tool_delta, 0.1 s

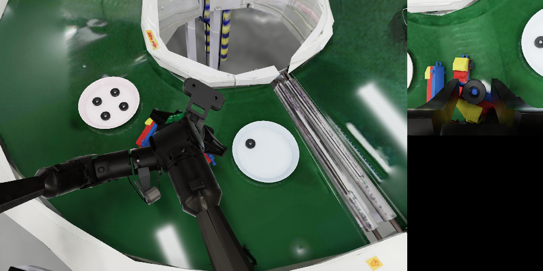R -32 583 291, 5 85 52, 87 22 -44, 37. L -30 615 253, 95 15 26, 19 -97 -15, 31. Camera 748, -1 90 43, 100 1 0

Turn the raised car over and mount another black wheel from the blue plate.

R503501480501500501501 L502495500501501498469
